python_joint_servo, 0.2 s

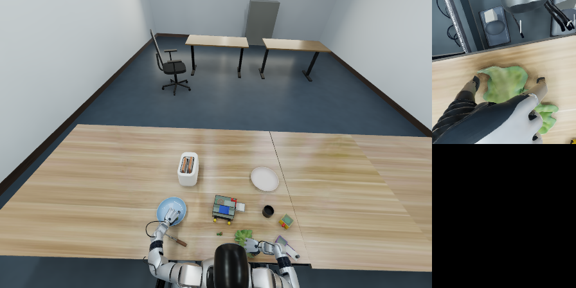R joints 4 -50 6 -7 -94 -66 -18, 148 -155 15, -1 -2 -100, 15 99 -2, 76, tips 16 54 137, 17 149 130, -5 80 89, -20 82 88, -33 86 82. L joints -12 56 -13 39 73 -32 23, 304 321 31, 24 11 -96, 88 -44 17, 59, tips -9 64 136, -11 139 131, 7 81 87, 20 83 85, 34 87 79. Camera -50 65 1147, 68 1 -74, 6 -100 3
right.servo_j([0.072, -0.869, 0.104, -0.119, -1.636, -1.160, -0.308])
right.gripper.move(0.076)
right.move_thumb(0.016, 0.054, 0.137)
right.move_index(0.017, 0.149, 0.130)
right.move_middle(-0.005, 0.080, 0.089)
right.move_ring(-0.020, 0.082, 0.088)
right.move_little(-0.033, 0.086, 0.082)
left.servo_j([-0.213, 0.977, -0.228, 0.672, 1.268, -0.561, 0.394])
left.gripper.move(0.059)
left.move_thumb(-0.009, 0.064, 0.136)
left.move_index(-0.011, 0.139, 0.131)
left.move_middle(0.007, 0.081, 0.087)
left.move_ring(0.020, 0.083, 0.085)
left.move_little(0.034, 0.087, 0.079)

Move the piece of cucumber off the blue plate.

right.servo_j([0.067, -0.863, 0.116, -0.120, -1.650, -1.156, -0.306])
right.gripper.move(0.061)
right.move_thumb(0.014, 0.058, 0.138)
right.move_index(0.015, 0.144, 0.132)
left.servo_j([-0.224, 0.966, -0.239, 0.682, 1.281, -0.558, 0.404])
left.gripper.move(0.016)
left.move_thumb(-0.005, 0.076, 0.133)
left.move_index(-0.007, 0.123, 0.132)
